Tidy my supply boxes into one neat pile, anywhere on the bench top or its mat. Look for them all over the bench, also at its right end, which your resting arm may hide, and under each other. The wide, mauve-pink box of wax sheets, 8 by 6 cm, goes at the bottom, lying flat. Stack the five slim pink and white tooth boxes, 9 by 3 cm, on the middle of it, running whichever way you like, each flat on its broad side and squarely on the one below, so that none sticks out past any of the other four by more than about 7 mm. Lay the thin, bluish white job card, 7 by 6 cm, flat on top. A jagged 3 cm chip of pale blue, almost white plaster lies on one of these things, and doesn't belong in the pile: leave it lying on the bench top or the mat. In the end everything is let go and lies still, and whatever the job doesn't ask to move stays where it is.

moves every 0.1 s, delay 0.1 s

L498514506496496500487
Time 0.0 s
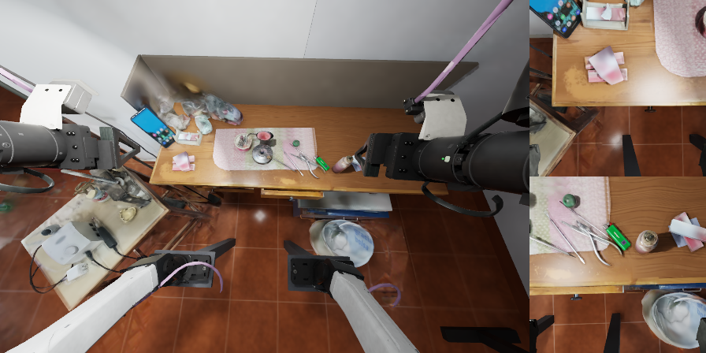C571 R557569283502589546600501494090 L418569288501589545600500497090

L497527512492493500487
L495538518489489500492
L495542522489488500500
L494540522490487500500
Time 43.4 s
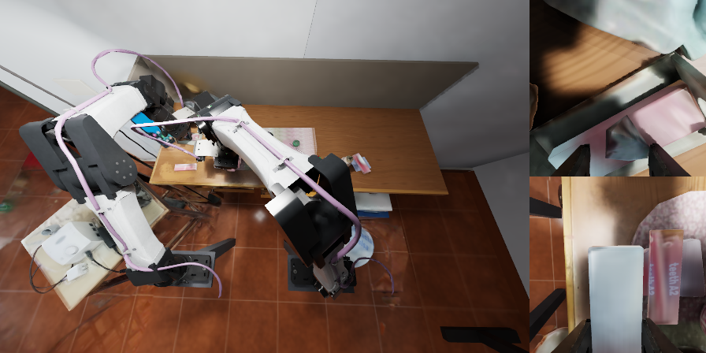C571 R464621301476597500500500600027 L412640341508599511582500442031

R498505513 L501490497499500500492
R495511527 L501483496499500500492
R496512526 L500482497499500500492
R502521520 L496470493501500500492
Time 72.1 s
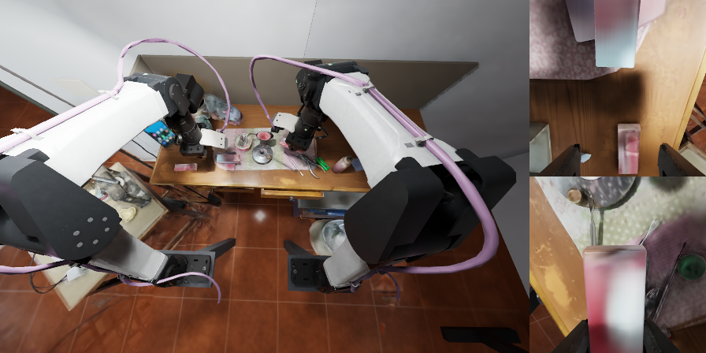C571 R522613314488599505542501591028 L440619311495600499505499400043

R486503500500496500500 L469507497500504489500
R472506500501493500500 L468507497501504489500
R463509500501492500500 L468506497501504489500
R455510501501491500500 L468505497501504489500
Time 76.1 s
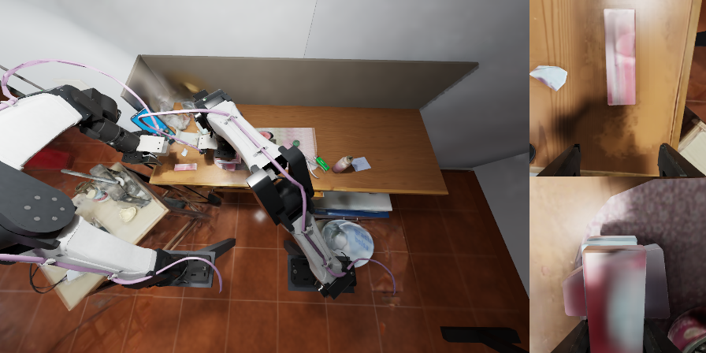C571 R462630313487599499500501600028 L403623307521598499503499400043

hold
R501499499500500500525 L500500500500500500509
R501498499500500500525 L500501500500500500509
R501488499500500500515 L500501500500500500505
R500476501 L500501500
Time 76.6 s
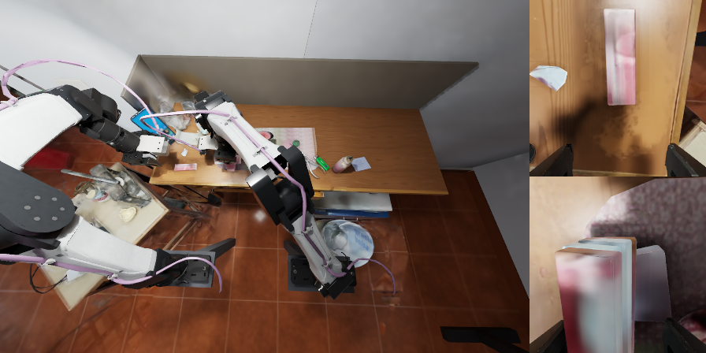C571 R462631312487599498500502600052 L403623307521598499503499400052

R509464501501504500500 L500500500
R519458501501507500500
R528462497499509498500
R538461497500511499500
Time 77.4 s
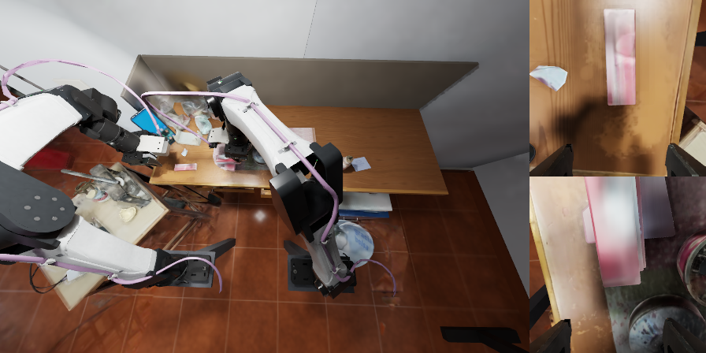C571 R477619310489599496512505599052 L403623307521598499503499400052

R534482507505509502500
R543481503504511501500
R534478508506509502500
R535477509506510502500
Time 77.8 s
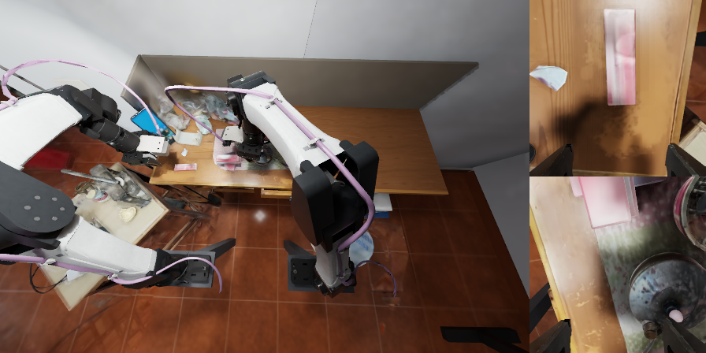C571 R488618309489599497521505598052 L403623307521598499503499400052

R536479507506509502500
R542481504505510501500
R534482504505509501500
R535481506505509501500
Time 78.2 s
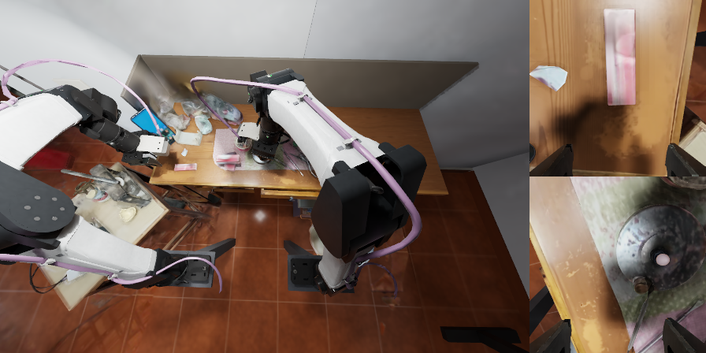C571 R499616310488599499530504595052 L403623307521598499503499400052

R536481505505509501500
R543481502504510500500
R536482503504508500500
R536481503505507500500
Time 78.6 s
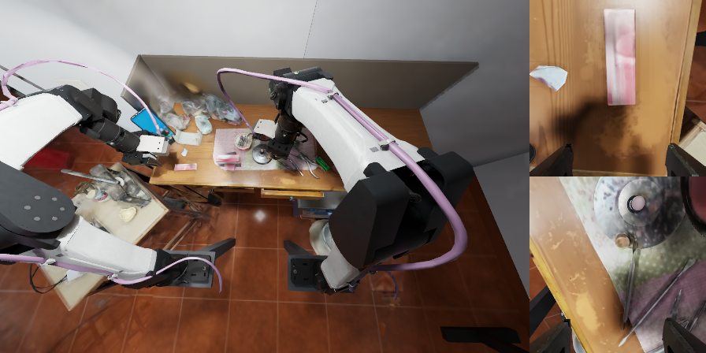C571 R510614310488599501540504592052 L403623307521598499503499400052

R537482502504507500500
R544483500504508500500
R536483501504507500500
R536483500503507500500
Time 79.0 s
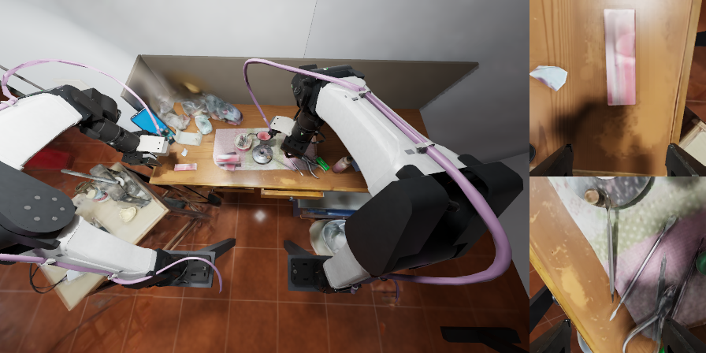C571 R522613310488599503548503588052 L403623307521598499503499400052

R537483500503506500500
R543483498503508500500
R536483497503507500500
R535483495502506500500
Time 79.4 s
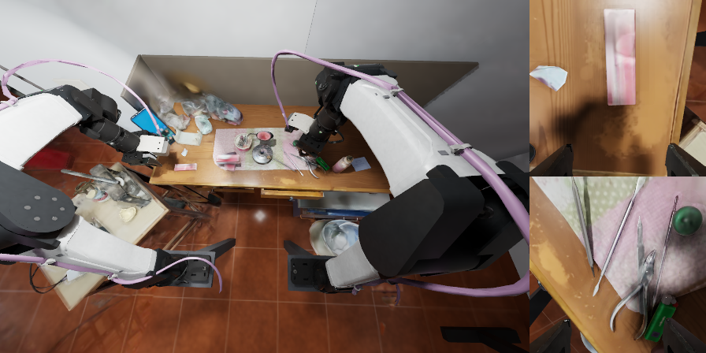C571 R533612311489599505556502583052 L403623307521598499503499400052

R536483495502506500500
R542483494501508500500
R535483495502507500500
R535481496502506500500
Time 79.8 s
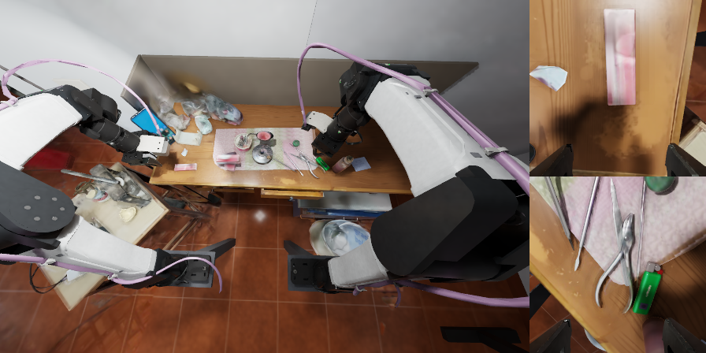C571 R545611310489599505563503578052 L403623307521598499503499400052

R535480498503506500500
R542478498503508500500
R535480499503507500500
R534483498502506500500
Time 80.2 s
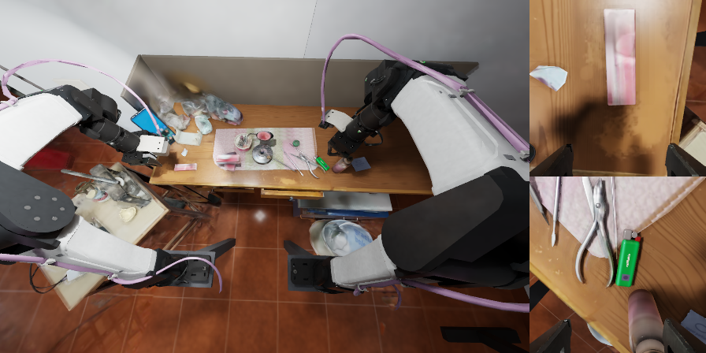C571 R557609310490599507569502572052 L403623307521598499503499400052

R534485497501506500500
R541486497501508500500
R534490498500507500500
R535493497499507501500 L507507500500500504500
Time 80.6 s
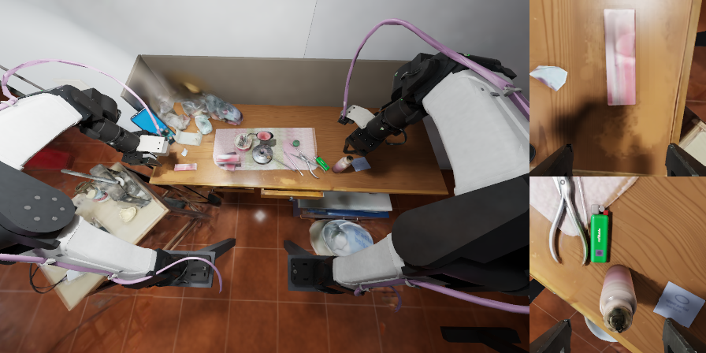C571 R568605310492599510575499566052 L403623307521598499503499400052

R535493497499506501500 L514514499500499508500
R542491497499508501500 L520520499500499511500
R534491496500507501500 L513511502502498510500
R533495495499507501500 L508505507505497512500
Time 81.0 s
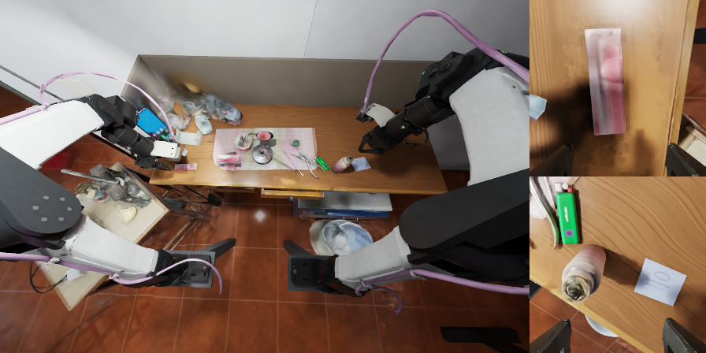C571 R580604310493599511581499559052 L409630305517598494501493400052

R533499495499507502500 L507505508506496514500
R540502497499508501500 L512510505505496515500
R532501496499506501500 L510507506505496511500
R524512495499507501500 L501504507505496508500
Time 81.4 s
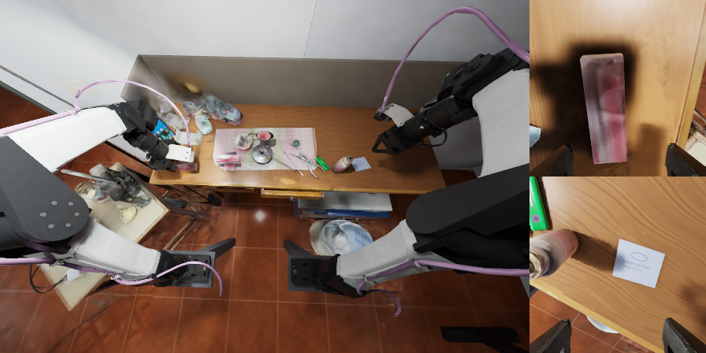C571 R591605309494599511585500552052 L415634305506600494501494400052

R517523496500507501500 L493501508506496505500
R516532498500508501500 L492502506505496504500
R515526500501508500500 L493501503504497502500
R515521504502508499500 L494505503503498502500
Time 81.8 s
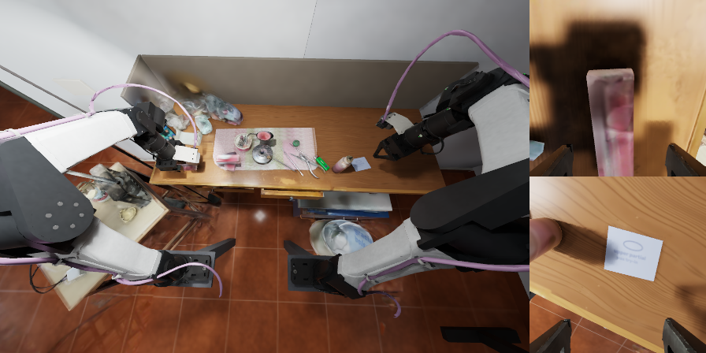C571 R595613307492599509588502547052 L416636306501600496503496400052

R511518505503508499500 L495508503503498501500
R508520503502507499500 L495511502502498501500
R507519502501507500500 L495512501
R507514503501506499500 L495512501
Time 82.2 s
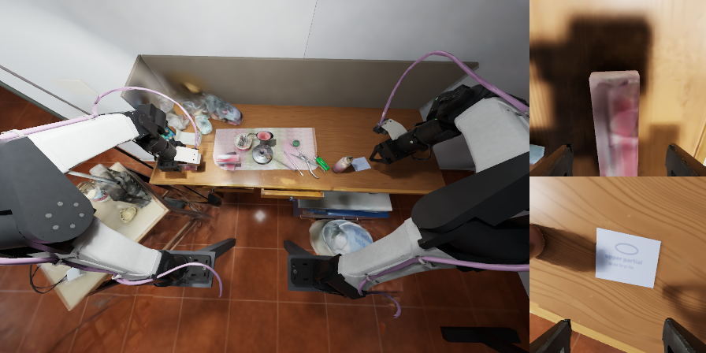C571 R596620307493599510591502542052 L416638306501600498503498400052

R508510504502506499500 L495512500
R507510502501505499500 L496511500
R506510500500505500500 L496510500
R506510500500505500500 L496510500
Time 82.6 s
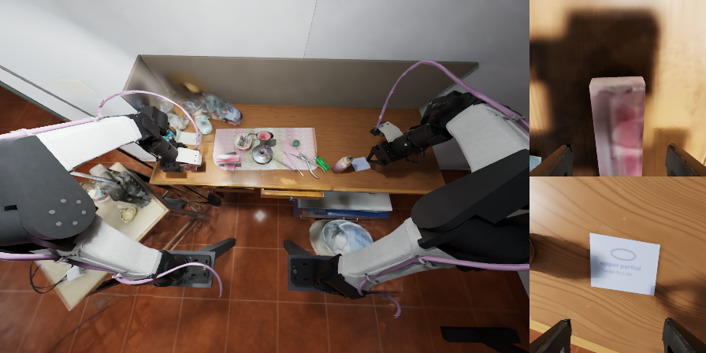C571 R597623308494599512592501539052 L416641307501600499503499400052

R506511500500504500500 L496510499
R505509500500504500500 L496508499
R505505500500503500500 L496506499
R506502500 L496505499
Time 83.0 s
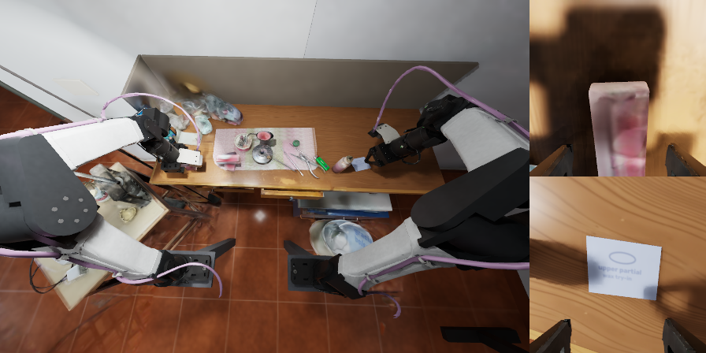C571 R597626308494599512593501537052 L416642307501600499503499400052

R505501499 L496505499
R505501499 L496505498
R505501499 L496504498
R505501499 L496502499
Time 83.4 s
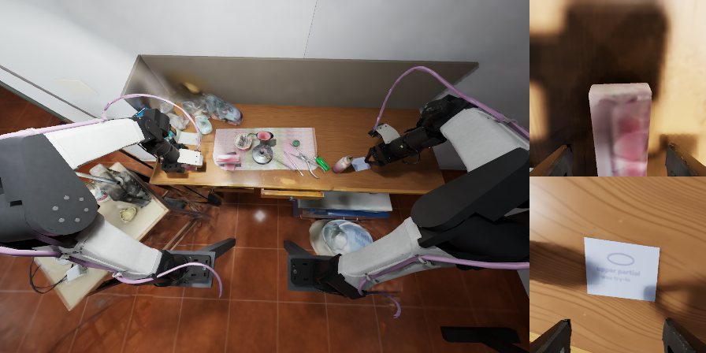C571 R597626308494599512593501537052 L415643307501600499503499400052

R504500499 L497500500
R503498500
R502497501
R501497502
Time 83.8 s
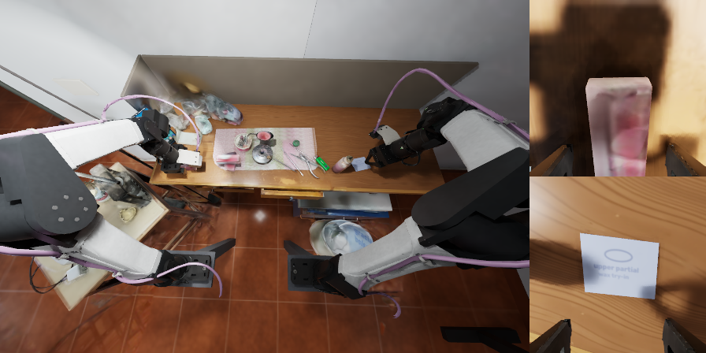C571 R598627308494599511594502535052 L415643307500600499504499400052

R501497502
R500498501
hold
hold
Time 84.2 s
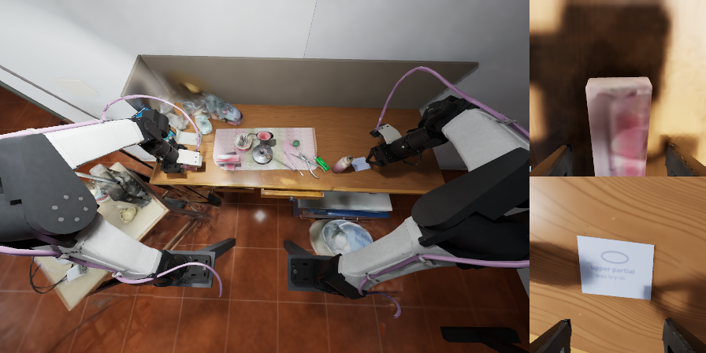C571 R599626308495599512594501535052 L415643307500600499504499400052

hold
R499500499500500500530 L501500500500500500495
R499500499500500500530 L501500500500500500495
R499500499500500500516 L500500500500500500492
L500500500500500500492
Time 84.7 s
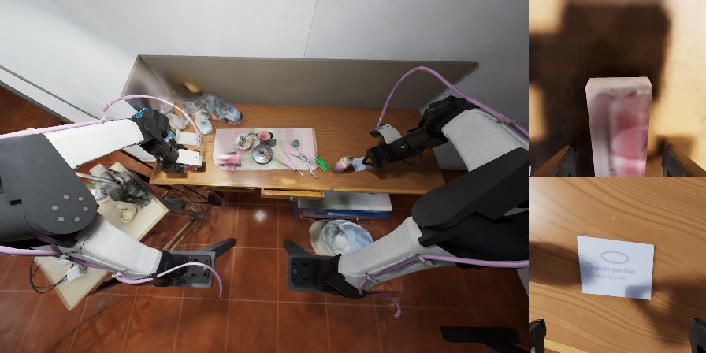C571 R599626308495599512594501535081 L415643307500600499505499400046

L500500500500500500492
L501500500500500500492
L500500500500500500492
L500500500500500500492
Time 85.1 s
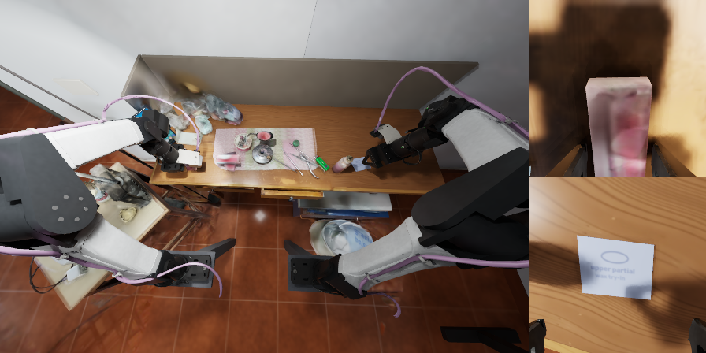C571 R599626308495599512594501535081 L415643307500600499505499400034

L500500500500500500492
L500500500500500500492
R500498501 L500500500500500500492
R500498501 L500500500500500500495
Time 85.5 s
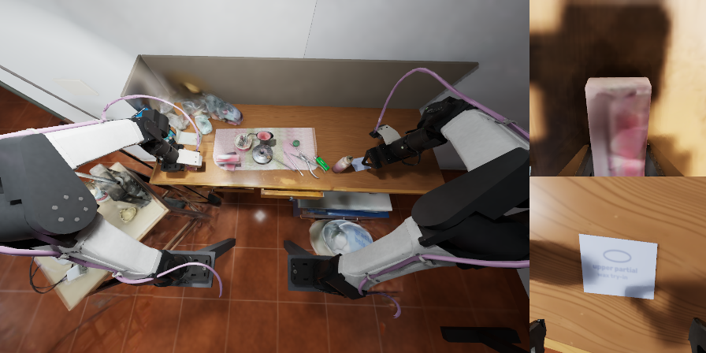C571 R598627308494599512594501535081 L415643307500600499505499400027

R500498501 L500500500500500500495
R500498501 L500500500500500500506
R501498501
R501498501
R501498501
R500498501
R500498501
R500498501 L500489500
R500498500 L501478500
R500498500 L508466501
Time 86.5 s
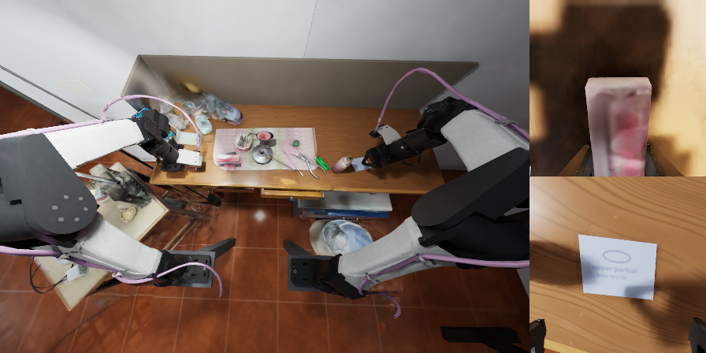C571 R598627308494599512594501535081 L415643306500600498505498400027

L515454503501501500500
L518448504
L530452504
L538461502501502500500
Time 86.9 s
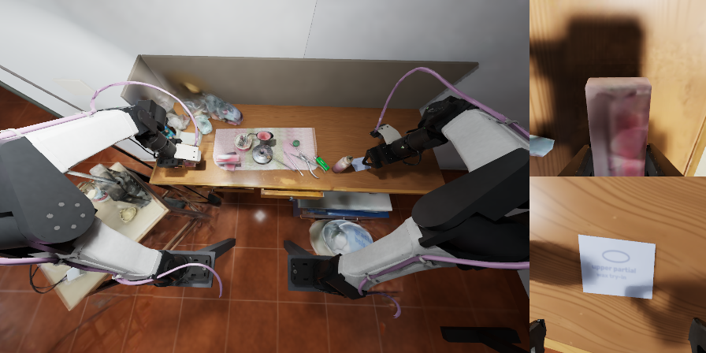C571 R598626308495599512594501535081 L418634308500600498505498400027

L543468500
L531475499
L530475501
L533475503
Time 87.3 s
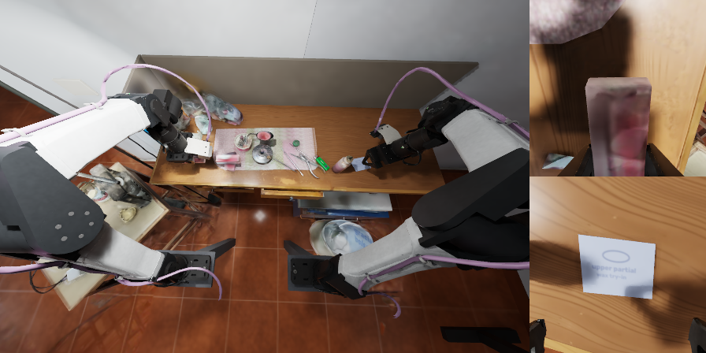C571 R598626308495599512594501535081 L430628309500600497501497400027

L541474504502499500500
L535479503
L534482502
L533484501499499500500
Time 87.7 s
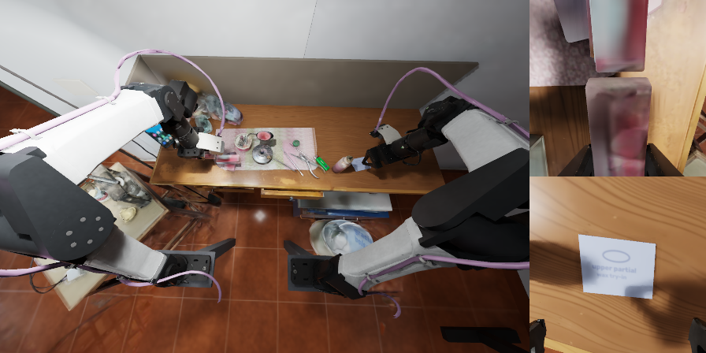C571 R598626308495599512594501535081 L441623310500600499500499400027

L540483504
L533488502
L532501499
L530512499498499500500
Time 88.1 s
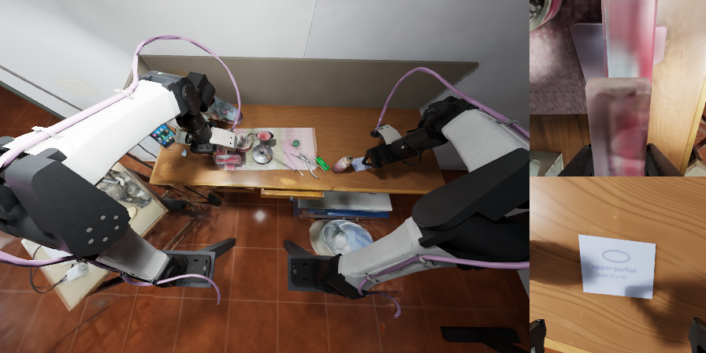C571 R598626308495599512594501535081 L452619312500600500499500400027

L529515501
L523509503
L514500506503500499500
R500511502 L506494508504499499500
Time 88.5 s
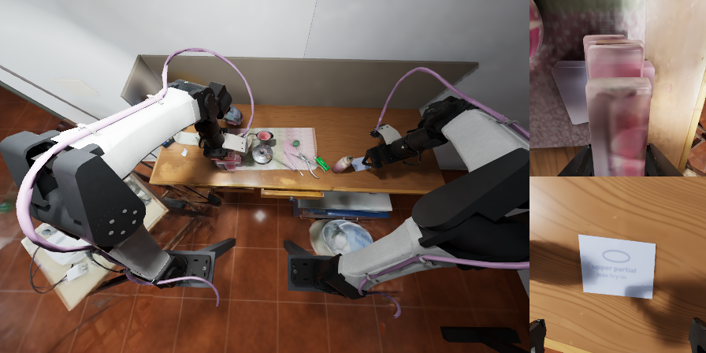C571 R598626308495599512594501535081 L459625311498600495500495400027

R499522505 L505493508504500499500
R499531507 L505493507503500499500
R500534508 L505493507503500499500
R499533508 L504495505
